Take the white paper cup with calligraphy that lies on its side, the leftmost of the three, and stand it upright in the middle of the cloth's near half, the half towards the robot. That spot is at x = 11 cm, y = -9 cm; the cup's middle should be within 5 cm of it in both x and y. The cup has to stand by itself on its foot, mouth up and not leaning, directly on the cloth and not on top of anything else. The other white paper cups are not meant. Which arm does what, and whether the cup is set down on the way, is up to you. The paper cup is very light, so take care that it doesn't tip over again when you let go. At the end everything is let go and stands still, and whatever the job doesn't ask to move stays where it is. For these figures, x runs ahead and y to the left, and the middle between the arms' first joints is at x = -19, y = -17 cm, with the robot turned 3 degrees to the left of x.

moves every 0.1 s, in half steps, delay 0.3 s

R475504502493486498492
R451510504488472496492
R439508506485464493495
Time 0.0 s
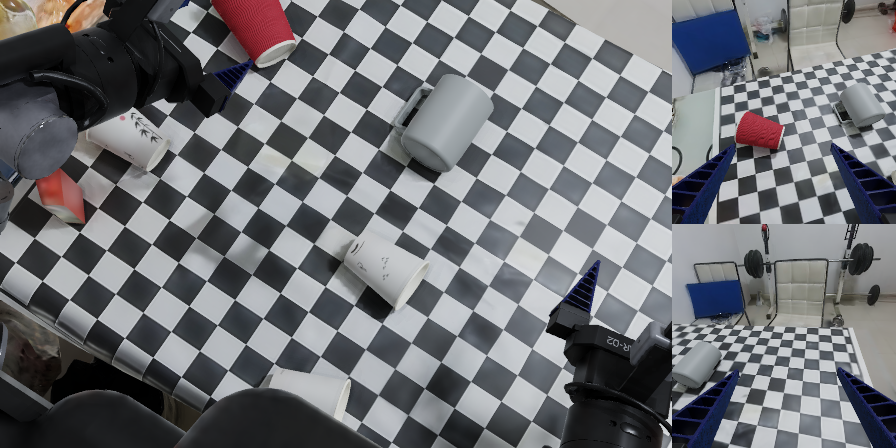C576 R580723291536529589592504461104e536712167 L466720361559556558570501428104e398709270

R437508507483464493500
R437506507485464493500
R434508506485464494500
R434510506485464494500
R434508506485464493500
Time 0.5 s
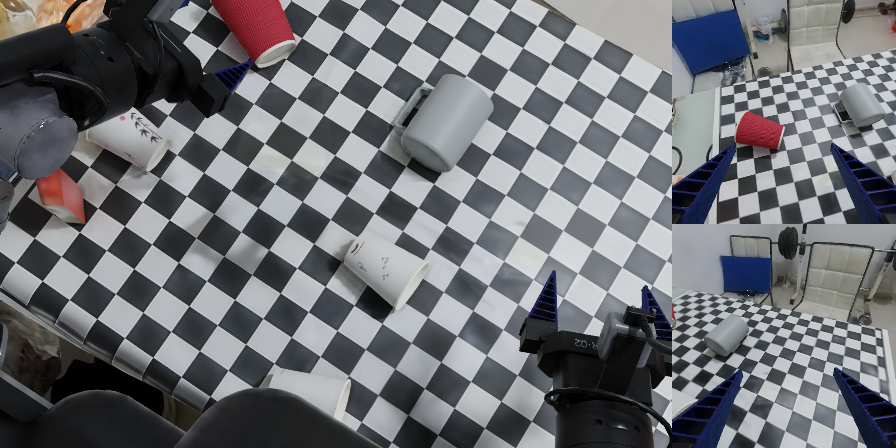C576 R566726292511540591599497490096e551706165 L466720361559556558570501428104e398709270

R434512506485464493500
R434514506485464493500
R438516505485466493500
R441516506485466494500
R443518505483464495500
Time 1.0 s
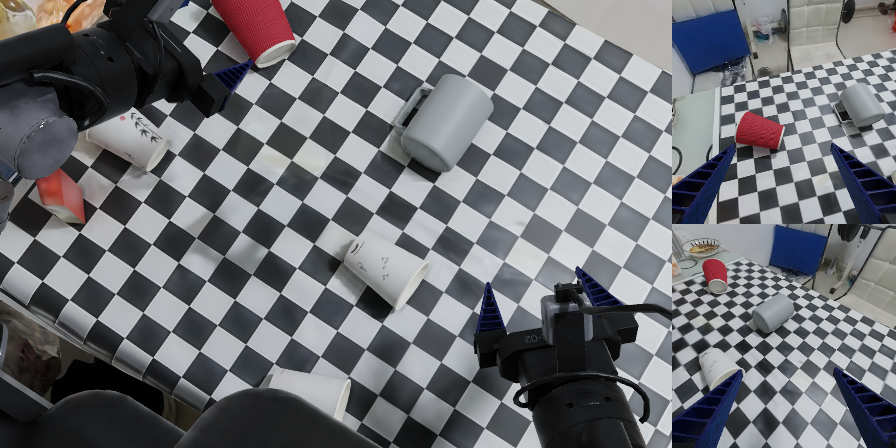C576 R550729293486551585598493520096e566699170 L466720361559556558570501428104e398709270

R445520506483464493500
R449522507485466493500
R453524506485468493500
R472516504490480497500
R477514506493482498500
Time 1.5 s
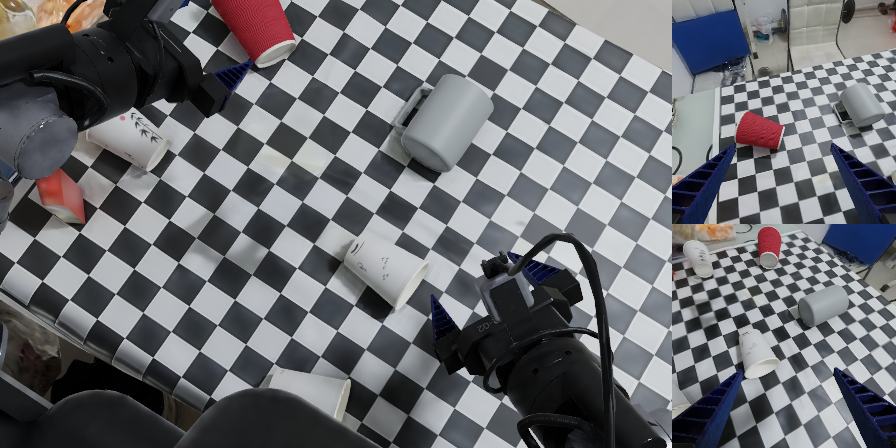C576 R533734294463565567584494553096e576694186 L466720361559556558570501428104e398709270

R476518504490478497500
R477516506490480497500
R487510505495488498500
R488510502495490498500
R488512502495488498500
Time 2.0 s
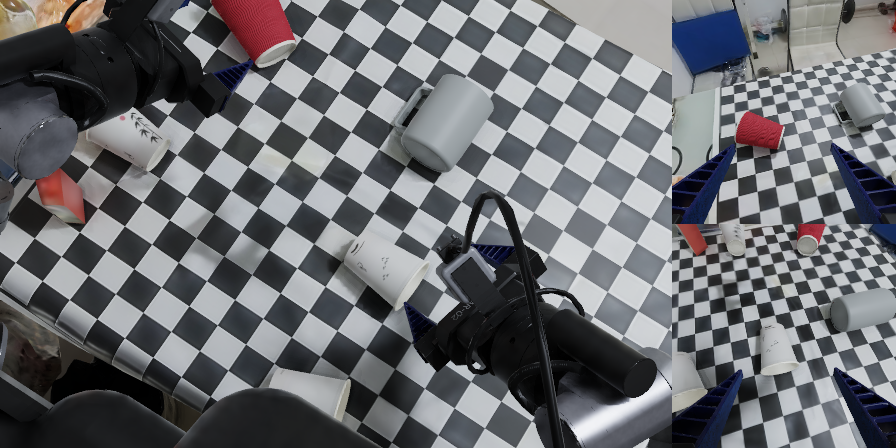C576 R526738295453570553573497568096e578693197 L466720361559556558570501428104e398709270

R489512504495488498500
R491512503495490498500
R490510501495490498500
R490512501495488498500
R492508503496492499500
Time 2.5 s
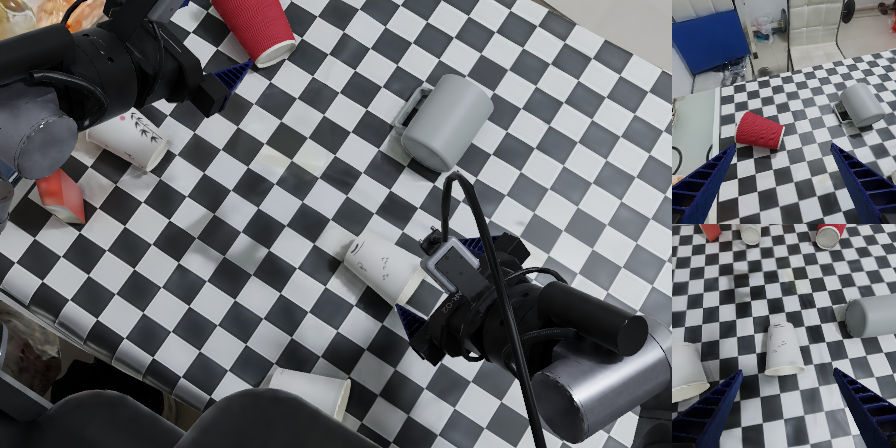C576 R523741295450574545566498575096e578693203 L466720361559556558570501428104e398709270

R496504501
hold
hold
hold
R520490491507504508500
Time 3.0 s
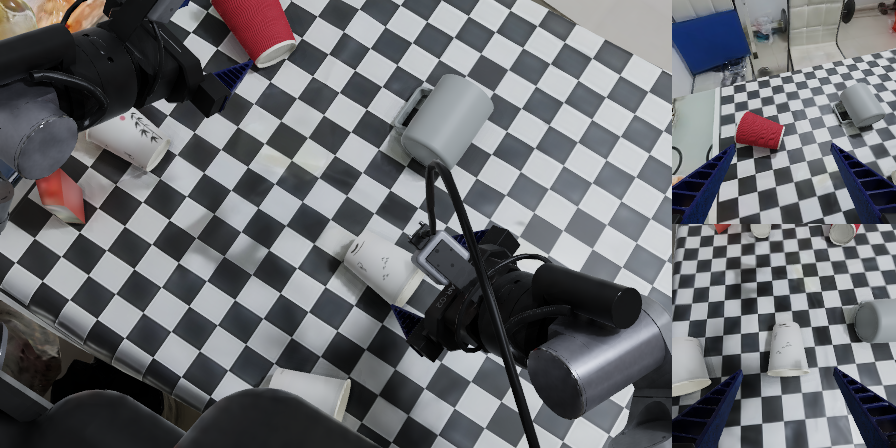C576 R521743296448576540561500579096e577692206 L466720361559556558570501428104e398709270

R541480484516510516500
R560482479519516519500
R558484478521516523500
R540494486511510513500
R538498487508510510500
R538492487513510514500
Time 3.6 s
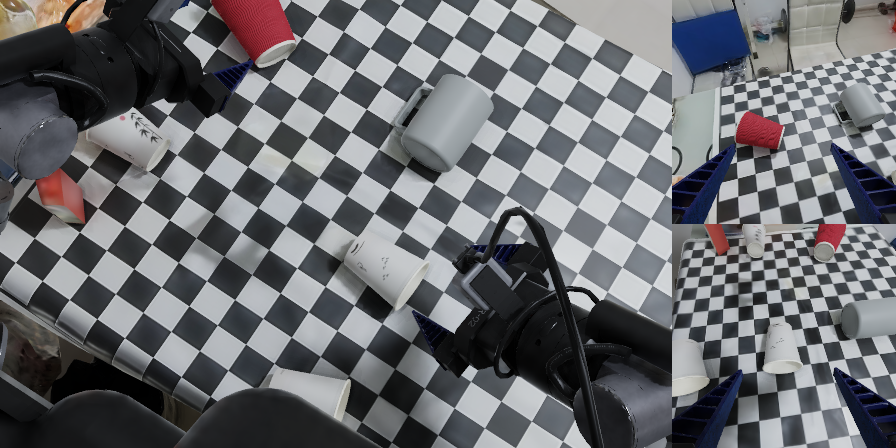C576 R530738292442561554567498574096e578692192 L466720361559556558570501428104e398709270

R543500483511512513500
R526500491506508506500
R521498495506506506500
R521496495507504508500
R523500492505506507500
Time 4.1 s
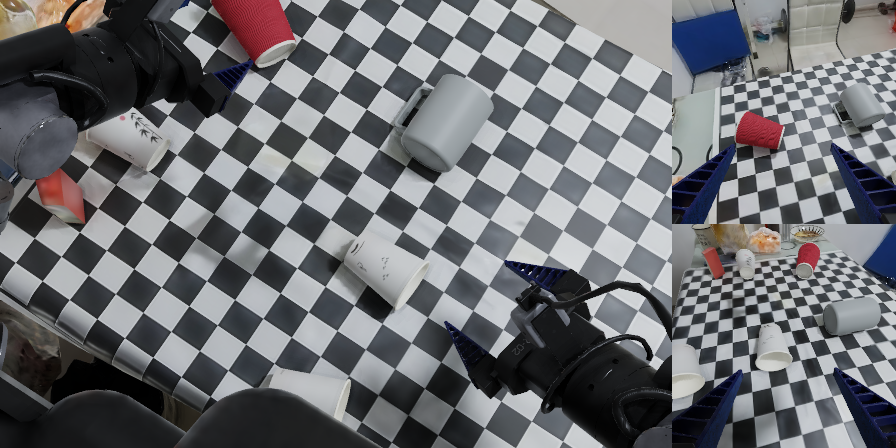C576 R538737289440551562572499570096e576693181 L466720361559556558570501428104e398709270

R519498493504506505500
R515498495504504505500
R516498497504504505500e439558500
R515498495505504507500e419574509
R518496496506506506500
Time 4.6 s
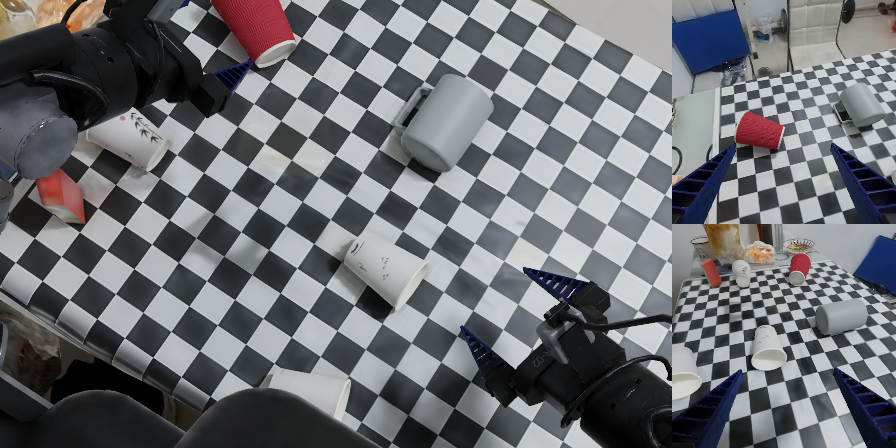C576 R542736288440545567574499567096e573695177 L466720361559556558570501428104e398709270

R513496500505504502500
R506500498
hold
hold
R500500500500500500500 L490506495497486497492
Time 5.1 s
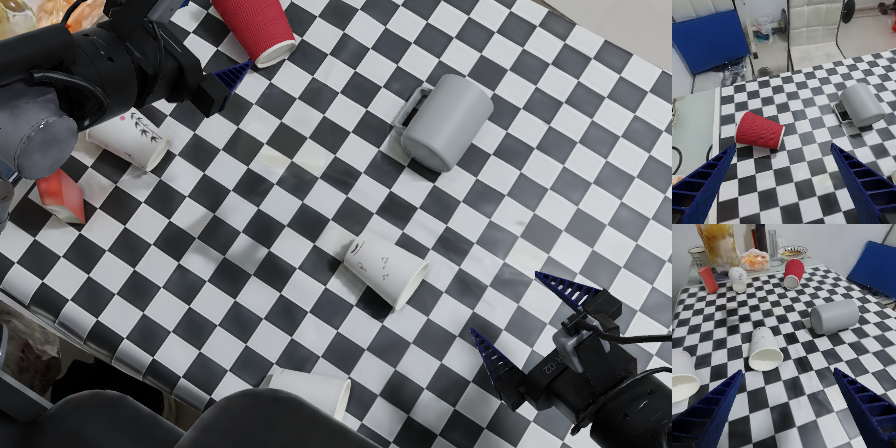C576 R545736287441542569576501565096e561706178 L466720361559556558570501428104e399709270

L477512489494470494492
L474518481492466494495
L474516481492466494500
L474518481492468494500
L474518481494468494500
L474520479493466492500
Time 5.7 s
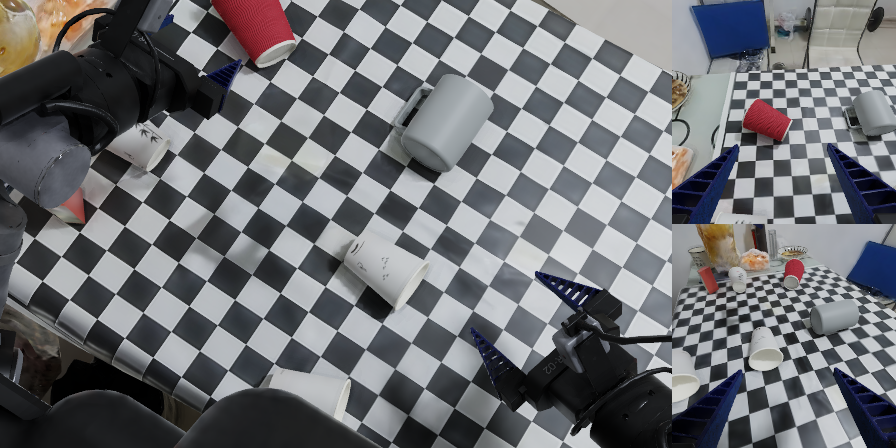C576 R545736287441542569576501565096e561706178 L461723359548557567583495445096e402712263

L473522478491466493500e501504468
L472522480492466494500e491498475
L472524480492468496500
L475524477491468493500
L473524478491466493500e506502481
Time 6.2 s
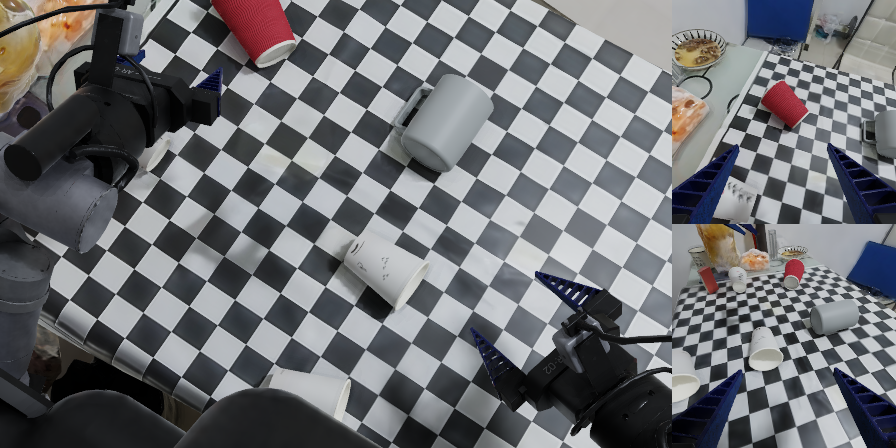C576 R545736287441542569576501565096e561706178 L453728355528560575596486475096e408716254

L472524480492466494500e496498489
L474526481492468496500
L476528481491468493500
L477528483491466493500e506502498
L476526485492466494500e495500510
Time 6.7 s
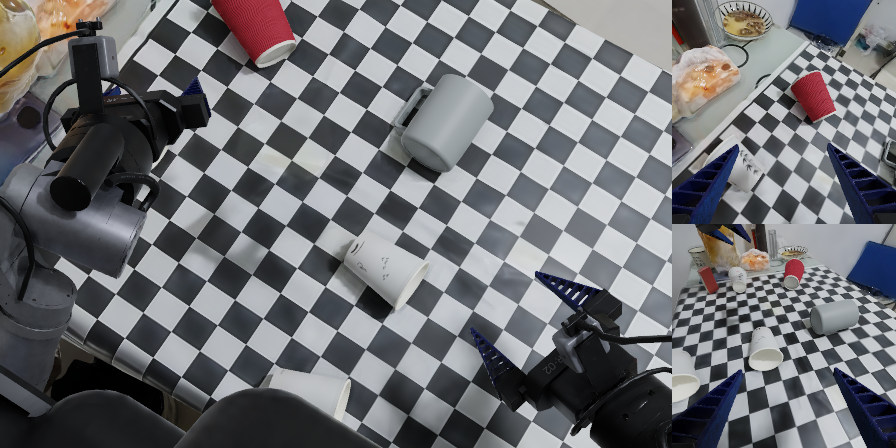C576 R545736287441542569576501565096e561706178 L445734350507564576598480507096e411717249

L478526486492468496500
L478528486492466494500
L481528488491466493500e508502516
L482526489493466492500e497500527
L481524494494470496500
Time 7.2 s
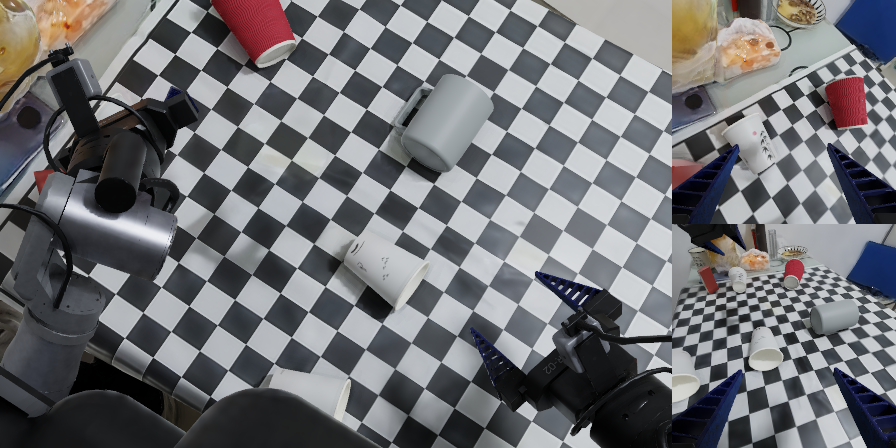C576 R545736287441542569576501565096e561706178 L437741345486570570588476542096e416718249

L490516495495482498500
L492514496495482498500e493498528
L489516498494478496500e487496534
L493516498495482498500
L496510499497488499500
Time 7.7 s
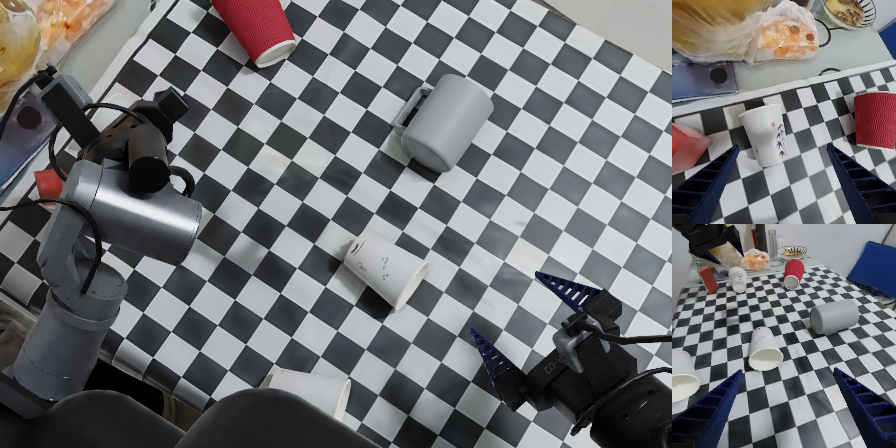C576 R545736287441542569576501565096e561706178 L433746344474575561575475562096e418719252

L496508499497488497500
L494510500497484497500e496496525
L494510500497484497500e493496528
L496512501495486498500
L498508501497490497500
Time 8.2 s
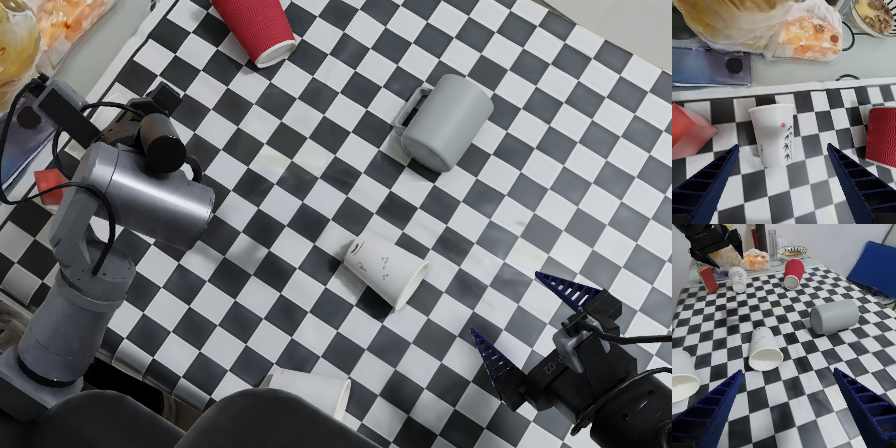C576 R545736287441542569576501565096e561706178 L431750343468578554564475573096e419718257

hold
hold
hold
hold
L494526500
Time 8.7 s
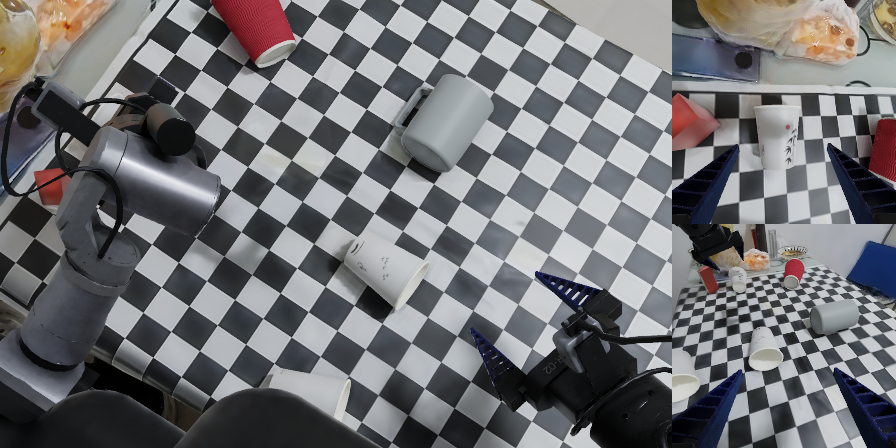C576 R545736287441542569576501565096e561706178 L430751343465579550557476579096e419718260

L488548502
L484564503497500503495
L489564512499500503495e474494505
L492558513498500501494e471492514
L489548512499502503495
L495538510498502501494
L494530508498500501494
